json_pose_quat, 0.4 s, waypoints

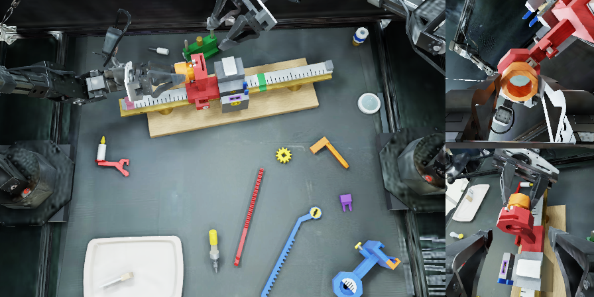R 251 11 236, -46 78 -42, 87 31 -39, 65. L 194 95 181, 17 -99 1, 70 11 -71, 41. Camera -171 13 885, 27 -1 -96, -3 -100 0
{"right": {"position": [0.251, 0.011, 0.236], "rotation": [0.514, -0.567, -0.624, -0.157], "gripper": 0.065}, "left": {"position": [0.194, 0.095, 0.181], "rotation": [0.328, 0.213, 0.670, -0.631], "gripper": 0.041}}

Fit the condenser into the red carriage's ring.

{"right": {"rotation": [0.514, -0.566, -0.625, -0.157]}, "left": {"position": [0.195, 0.094, 0.181], "rotation": [0.329, 0.212, 0.668, -0.633], "gripper": 0.000}}
